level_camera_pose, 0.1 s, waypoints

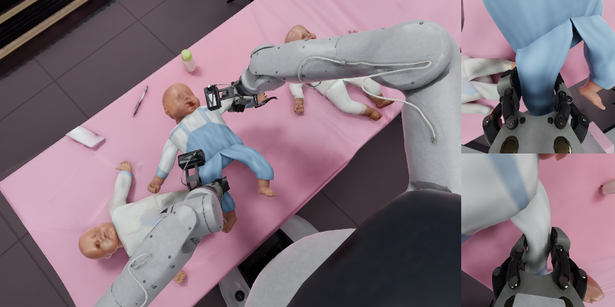R -4 780 377, -41 91 2, -21 -11 97, 42. L -50 740 98, 8 91 41, 95 -19 25, 63. Camera 924, 0 97 25, 100 0 0
R499695344459591502479489597042 L487685275508591541595481525063

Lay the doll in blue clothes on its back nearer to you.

R506697349459591502477488597000 L496687280511592538596480520024
